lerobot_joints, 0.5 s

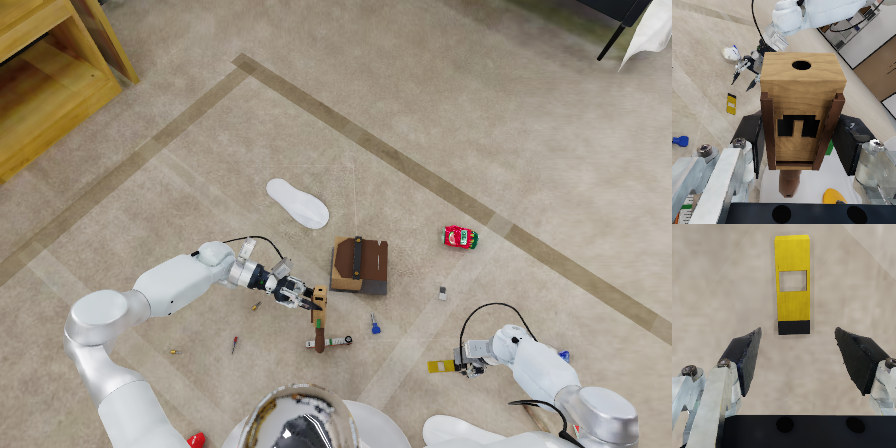R joints -15 19 -67 76 8 6 -36, 288 -447 65, 0 21 -98, 100 3 1, 57. L joints -18 -52 87 -71 -93 4 70, 396 -13 370, -34 -92 -20, -74 14 65, 44. Camera 80 -30 1531, 43 -2 -90, -1 -100 2
{"right_j1.pos": -15.0, "right_j2.pos": 18.9, "right_j3.pos": -67.0, "right_j4.pos": 75.8, "right_j5.pos": 8.1, "right_j6.pos": 6.2, "right_j7.pos": -36.5, "right_grip.pos": 60, "left_j1.pos": -17.8, "left_j2.pos": -52.1, "left_j3.pos": 87.5, "left_j4.pos": -70.9, "left_j5.pos": -93.3, "left_j6.pos": 4.4, "left_j7.pos": 70.4, "left_grip.pos": 46}

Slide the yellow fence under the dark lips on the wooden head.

{"right_j1.pos": -15.2, "right_j2.pos": 19.5, "right_j3.pos": -67.7, "right_j4.pos": 74.8, "right_j5.pos": 5.9, "right_j6.pos": 5.9, "right_j7.pos": -35.6, "right_grip.pos": 61, "left_j1.pos": -17.6, "left_j2.pos": -52.0, "left_j3.pos": 87.2, "left_j4.pos": -70.9, "left_j5.pos": -93.1, "left_j6.pos": 4.6, "left_j7.pos": 70.4, "left_grip.pos": 0}
